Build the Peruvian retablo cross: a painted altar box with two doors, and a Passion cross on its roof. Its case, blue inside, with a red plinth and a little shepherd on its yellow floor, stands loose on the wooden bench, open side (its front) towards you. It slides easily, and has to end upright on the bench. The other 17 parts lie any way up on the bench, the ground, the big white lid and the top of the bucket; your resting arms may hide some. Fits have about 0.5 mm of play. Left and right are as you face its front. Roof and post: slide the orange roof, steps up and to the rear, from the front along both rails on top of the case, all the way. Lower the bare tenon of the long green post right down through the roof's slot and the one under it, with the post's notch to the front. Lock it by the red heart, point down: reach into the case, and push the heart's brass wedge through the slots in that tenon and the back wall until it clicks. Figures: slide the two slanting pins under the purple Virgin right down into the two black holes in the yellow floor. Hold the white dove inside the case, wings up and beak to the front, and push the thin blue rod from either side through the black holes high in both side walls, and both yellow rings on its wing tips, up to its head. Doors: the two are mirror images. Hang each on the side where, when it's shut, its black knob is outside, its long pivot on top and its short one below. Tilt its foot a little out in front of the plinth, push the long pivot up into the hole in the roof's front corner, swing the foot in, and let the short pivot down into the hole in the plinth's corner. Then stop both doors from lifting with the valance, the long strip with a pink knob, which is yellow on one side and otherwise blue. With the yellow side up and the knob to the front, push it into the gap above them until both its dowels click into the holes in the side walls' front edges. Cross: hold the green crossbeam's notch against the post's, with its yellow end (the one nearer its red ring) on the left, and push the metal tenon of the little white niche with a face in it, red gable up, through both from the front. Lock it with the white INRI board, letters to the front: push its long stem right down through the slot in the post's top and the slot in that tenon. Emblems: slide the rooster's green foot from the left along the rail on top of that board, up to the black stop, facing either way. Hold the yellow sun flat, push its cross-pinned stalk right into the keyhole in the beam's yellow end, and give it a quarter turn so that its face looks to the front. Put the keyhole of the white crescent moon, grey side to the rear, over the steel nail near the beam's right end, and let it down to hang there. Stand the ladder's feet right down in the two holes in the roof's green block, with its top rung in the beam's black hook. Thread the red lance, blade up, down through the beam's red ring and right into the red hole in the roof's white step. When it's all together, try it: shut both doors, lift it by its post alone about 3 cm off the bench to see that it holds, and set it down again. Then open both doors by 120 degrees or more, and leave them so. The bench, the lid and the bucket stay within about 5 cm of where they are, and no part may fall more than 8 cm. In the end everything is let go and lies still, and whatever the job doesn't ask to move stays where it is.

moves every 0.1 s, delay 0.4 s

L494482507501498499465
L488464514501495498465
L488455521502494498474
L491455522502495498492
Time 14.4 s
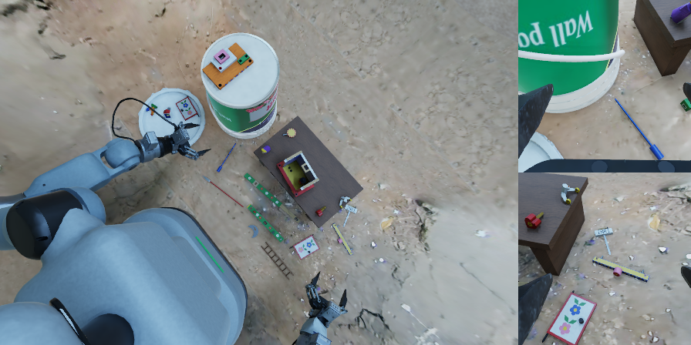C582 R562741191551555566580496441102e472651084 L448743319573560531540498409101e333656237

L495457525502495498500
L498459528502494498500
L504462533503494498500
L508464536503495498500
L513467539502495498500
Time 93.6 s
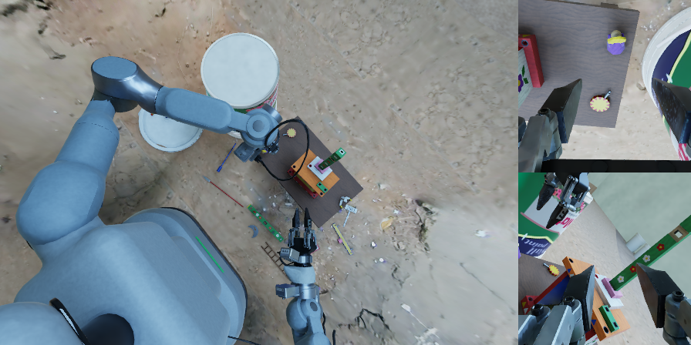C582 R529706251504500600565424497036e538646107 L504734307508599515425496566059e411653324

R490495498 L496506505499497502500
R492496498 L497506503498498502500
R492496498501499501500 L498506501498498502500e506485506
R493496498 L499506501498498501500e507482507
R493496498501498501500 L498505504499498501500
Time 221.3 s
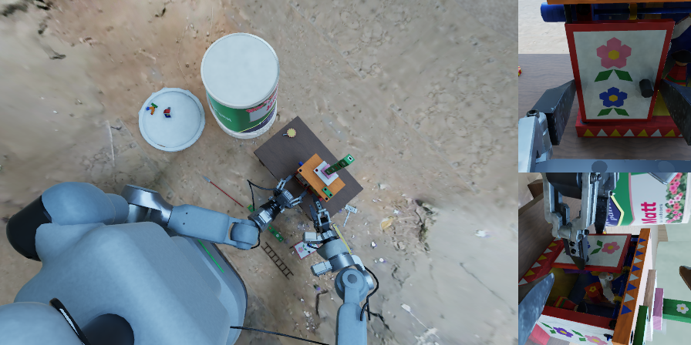C582 R541734262471533590492406532100e542658121 L537749279574528561564499423067e401703252

R500500500500500500460 L500500500500500500514
R500500500500500500460 L500500500500500500512
R500500500500500500478 Le502500507
R501504491495496495490 L498499498e501499509
R503508481491491490500 L496497497
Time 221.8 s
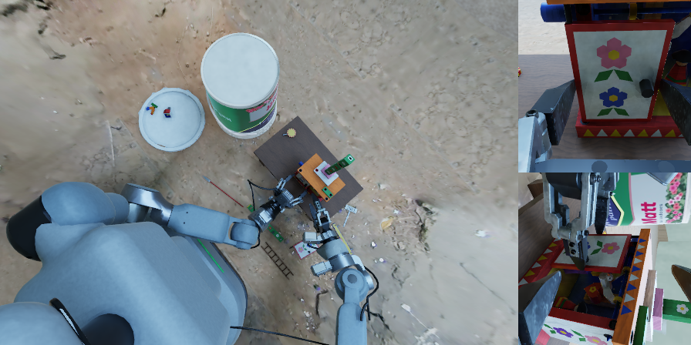C582 R541734262471533590492406532081e542657121 L537749279574528561564499423072e401703253

R504506478490489489500 L495496495
R503506479490489489500 L494496495
R503508479490489489500 L493497494e498499508
R503509479490489489500e509482501 L493497494e499499511
R503511478490489489500e510482502 L494494492
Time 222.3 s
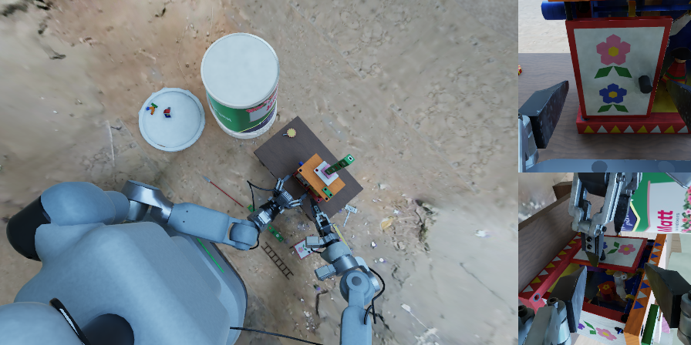C582 R543737255466546582479411541050e544653120 L536749278574528561564499423080e401703256

R503512477490489488500 L493493491
R502514478490489489500 L494496494
R501515478490489489500 L497499498
R502518478490489489500 Le504499509
R501519479490489489500e509491509 Le505499511
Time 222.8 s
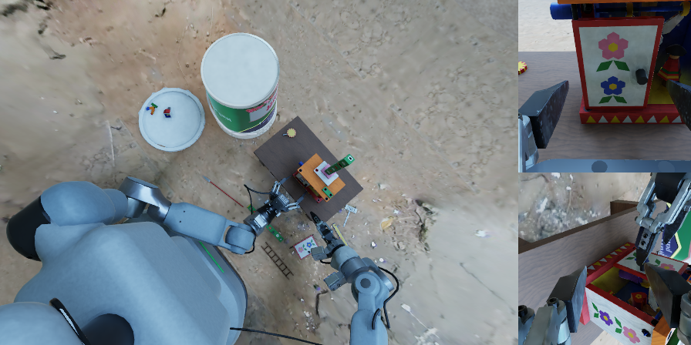C582 R545744243464568564453427550050e548646121 L532747274574528561564499423080e399702258

R502522479490489489500e510490512 L501497500
R502523479490489489500 L501498500
R502526477489489489500
R501527478489489490500
R499516488494493495500e508494513 Le504499508
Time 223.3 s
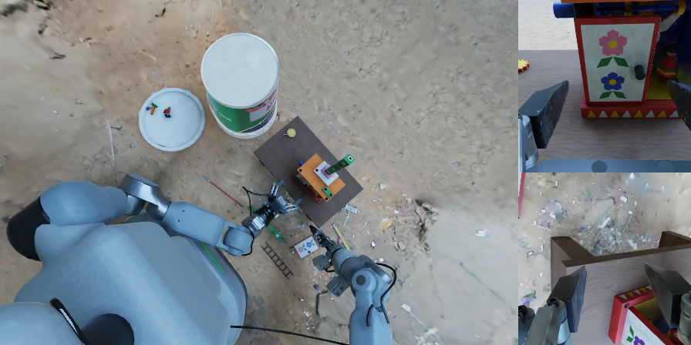C582 R547753232469583545432447551050e550643123 L532747274574528561564499423080e399702260

R500517488494494494500e510492515 Le505499510
R506524481492491490500 L501498500
R500519487494493494500
R501519487494494494500
R503522485493493492500e508498519
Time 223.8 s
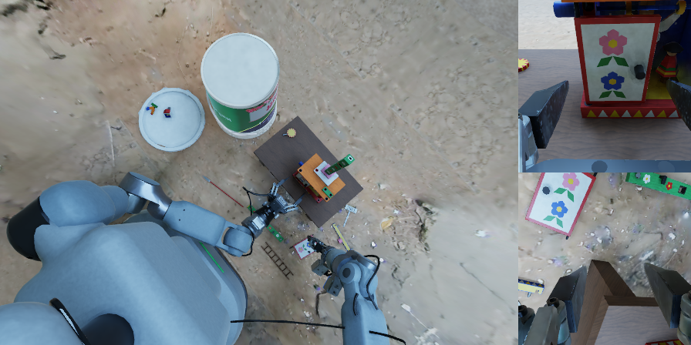C582 R549766221479595525416470545050e554642129 L532747274574528561564499423080e400702261

R499522484493493494500e509496522
R502511491496496496500 Le504499507
R503509493497497497500 Le504499507
R502511493496497496500e506496515 L501498499
R501511492496496496500e507494519
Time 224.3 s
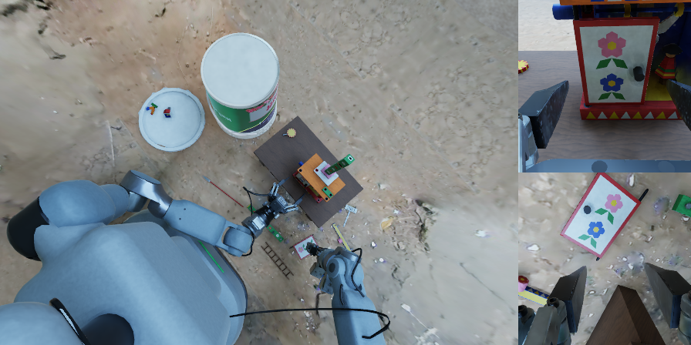C582 R549777213489599511408485536050e557642136 L532747274574528561564499423080e401701263

R501508493497496497500
R503507495498498497500
R501506497498498498500
R500506496498498498500e506493516
R500507495498498498500e507491519
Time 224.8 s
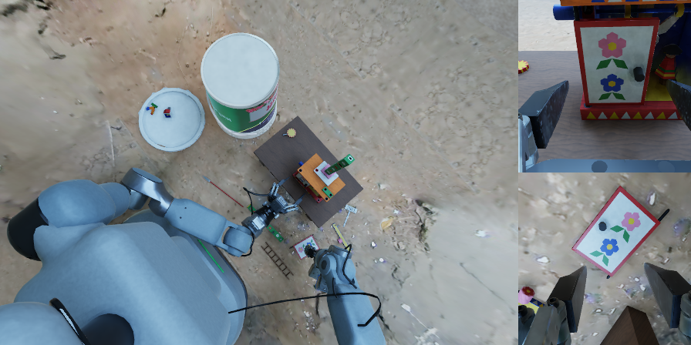C582 R550782209494600505406493532050e559641143 L532747274574528561564499423080e402701264

R503506495498497498500
R502503497 Le503499505
Le503499505
Re502496507 L502499501
Re502496507
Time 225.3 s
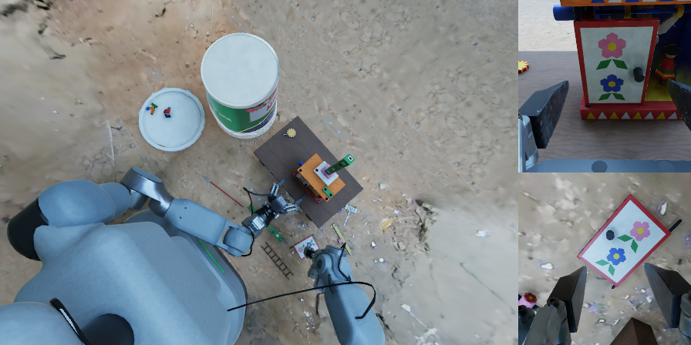C582 R551785207497600502404497529050e561639148 L532747274574528561564499423080e402701265

hold
hold
hold
hold
hold
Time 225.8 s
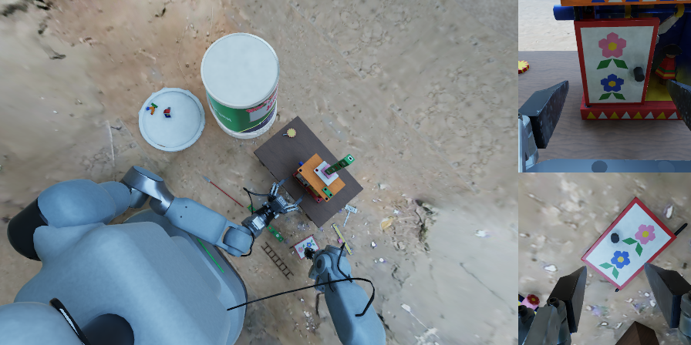C582 R551785207498600502404497529050e561639150 L532747274574528561564499423080e403701266

hold
R498512496499500500474
R496521493499500500474
R497518491499500500483
R499516493e500504513
R501516496e501504516
R502514495498499500500
R503512495
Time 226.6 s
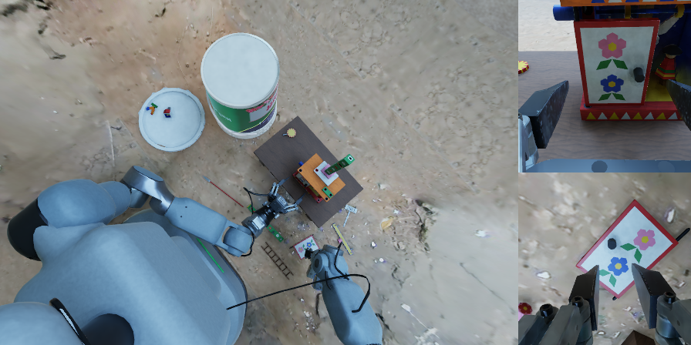C582 R550790206497600502404497529027e561641152 L532747274574528561564499423080e403701266

R500510497
R500509497
R501508498
R501508498
R501509498e500502509
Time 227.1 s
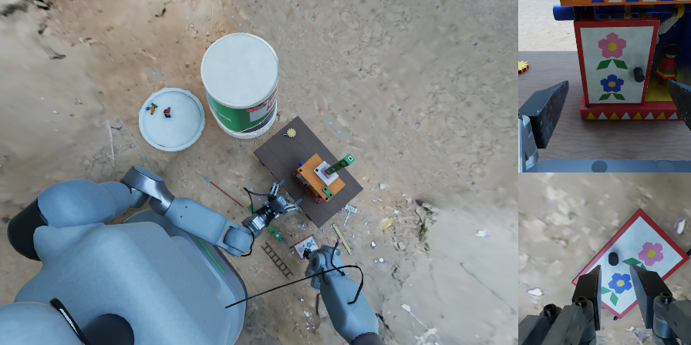C582 R549796205497600501404497528025e561644158 L532747274574528561564499423080e403701266

R501507498e500501509
R503503498
R503502498
R503502498
R503502498
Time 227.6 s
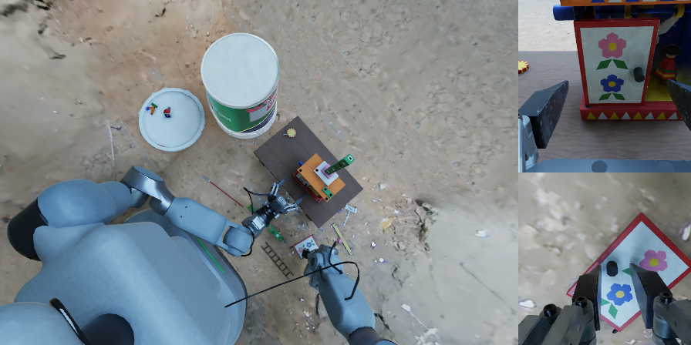C582 R549800205496600501404496528025e560646160 L532747274574528561564499423080e403701266

R503502498
R503502498
R503502498
R503502498
R503502498500500499474
R503502498500500499474
R500501499500500500484
R499501498500500500492
R499501498500500500491
R499501498500500500491
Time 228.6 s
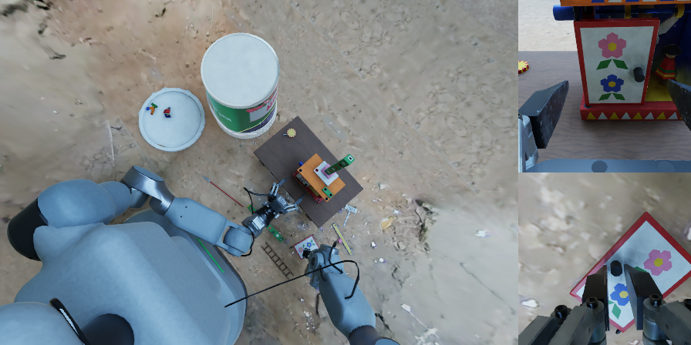C582 R550800205497600501404497528009e560645161 L532747274574528561564499423080e402701266

R499501498
R499501498
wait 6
R499490498 L500497497498503500521
R499480498 L500494495496506500521
R497470499501502503491 L499492495495507500515
R493465499502503506491 L499491494494508500500
R496477499501502504491 L499493496497505500500
R493478499502504506491 L500493498498504500500
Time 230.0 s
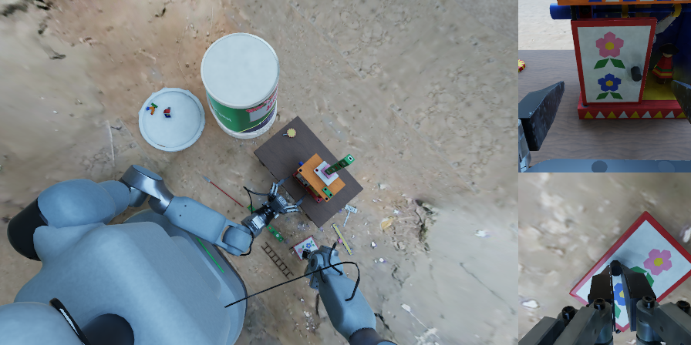C582 R549797204497600501404497528009e561643158 L532746273576530557561497420097e401700268

R486471495503506510491e502476480 L501493495496505500500
R492474496503505508491e502477484 L500493498497504500500
R491474497504505509491 L501492497497505499500
R487470494504508512491 L500492497496506499500
R492477494503506508491 L499493500497504500500
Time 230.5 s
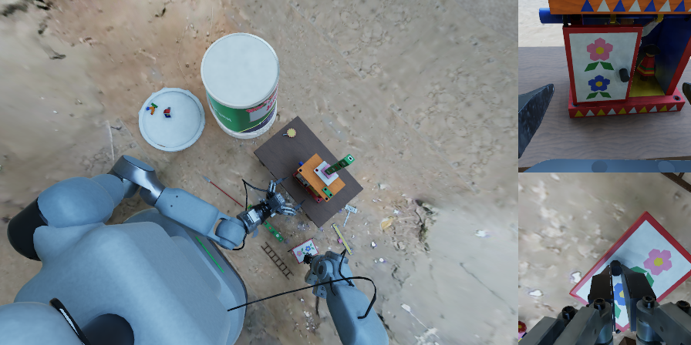C582 R544783202485599505408484535009e562633149 L532744271582535546552491415101e396697274

R492476498504506509491 L501492498496505500500
R487470497505509514491e495482479 L501491495495507500500
R491470497505511514491e494482480 L500490498496507500500
R494472498506510514491 L501489496495507500500
R495476500506510514491 L500489496495508500500
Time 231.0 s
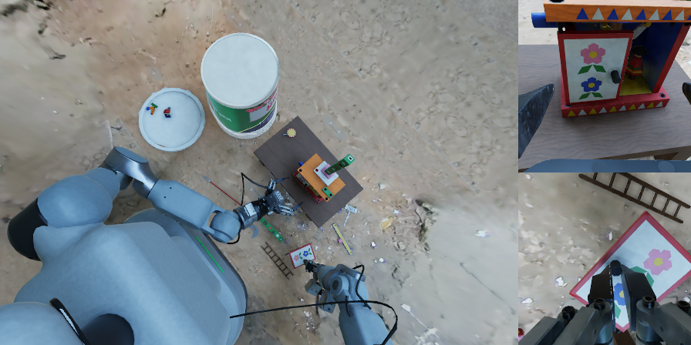C582 R538770200468594515417465543009e561624137 L532742269585538535543485411101e392694281

R500480501505511513491 L500489497495508499500
R501482504505512514491 L500490497495507499500
R503484505505512513491e501497502 L500490496495507500500
R505488506505512513491e503499507 L500490496495507500500
R506490508505511513491 L501489498495507500500
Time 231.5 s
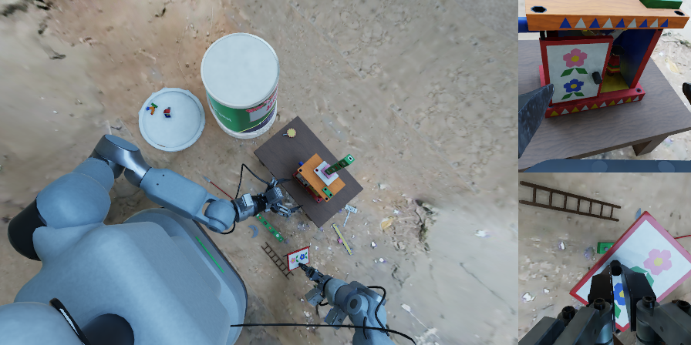C582 R532755201448579533439439551009e558620129 L532739266589541519531476408101e388689288

R508494509505512512491 L501490497495508500500
R507496510505512512491 L501490497496507499500e493491508
R507497512506513512491e505512514 L500491497496507500500e493492507
R508498514505513512491e505514517 L499492496495507500500
R508502512504512512491 L500490498495507500500
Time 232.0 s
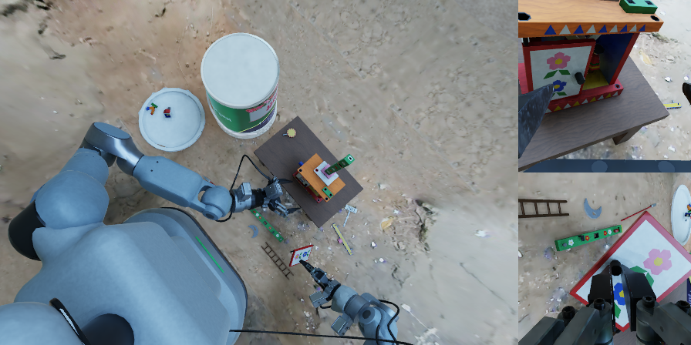C582 R533747206440560553469421553009e558622130 L532735263590543502518467407101e384683295

R508502514505513512491 L500491497495508500500
R507503515505514511491 L501493499498504499500
R506503516505514511491 L500498502
R505503517505514511491e500521514
R505503518505514511491e499521514
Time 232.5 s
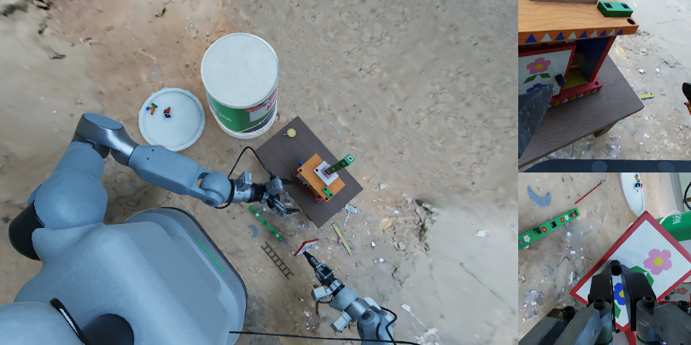C582 R537745215444539573501412547009e559630135 L532732260589542485505458410101e382679299

R503505517504514510491
R503505518504515510491
R502504520505515510491
R501504521505515509491
R500504520504516509491
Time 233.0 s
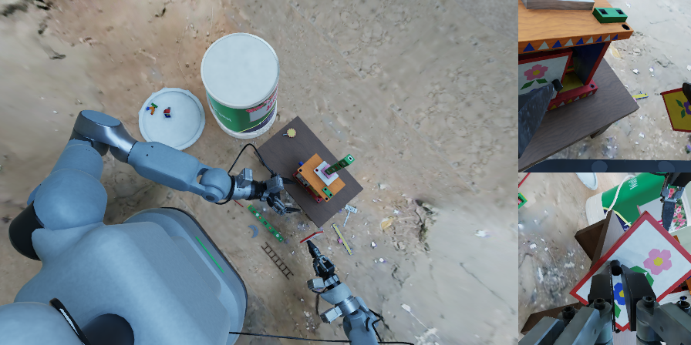C582 R541745225461521590530411534009e558640140 L532731261590542485505458409101e382678300

R499503521504516509491
R496502521504516509491
R496502522504516508491
R495502522504516508491
R495502522503517508491e486522496
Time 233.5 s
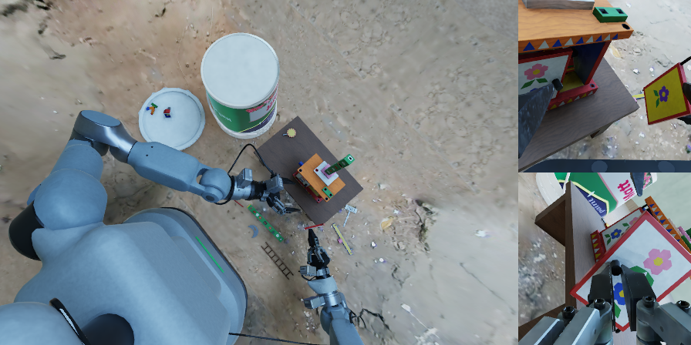C582 R543747234484510598550415517009e555650141 L532731261590542485505458409101e382678300

R494501522503517508491e485523494
R494501522503518507491
R493501523502518506491
R492501522501518507491
R492500522501518506491e480526503
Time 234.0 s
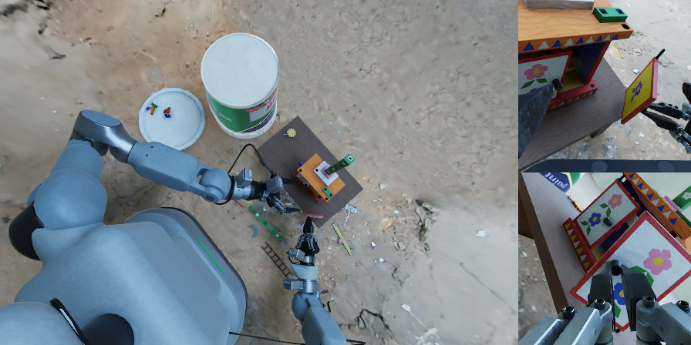C582 R544749246518504598563423492009e549662143 L532731261590542485505458409101e382678300

R491499521501516505491e477527502
R495500513501511504491
R498499511501508503491
R502500510500508502491
R499499512500507502491e485514500
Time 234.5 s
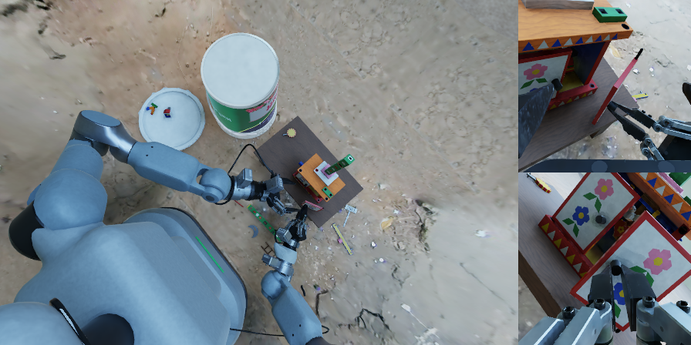C582 R542750255546505589563428472009e542672145 L532731261590542485505458409101e382678300

R500499508500505501491e486511495
R502500505501503501491
R504500506500502501491
R505500506
R505499507500502501491e493505497
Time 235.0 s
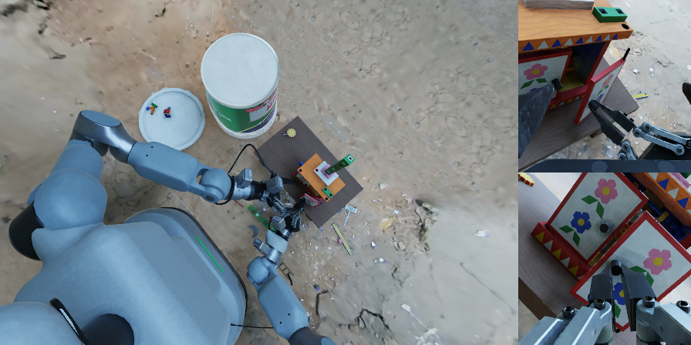C582 R541750261559508581561431462009e535680147 L532731261590542485505458409101e382678300

R505499507e491507496
R502500503
hold
hold
hold
